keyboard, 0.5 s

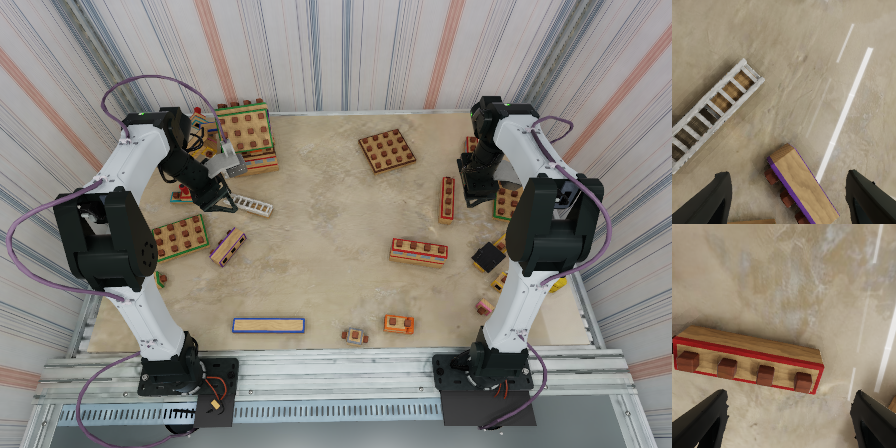R 309 741 504, 2 100 2, 2 2 -100, 63. L -250 712 468, 47 88 -1, 42 -24 -87, 60. Camera 845, -1 87 49, 100 1 0

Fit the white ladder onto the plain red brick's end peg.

R> a15 f8 w34 i1 e6 L> d18 f25 w13 i4 e16 j10 x1
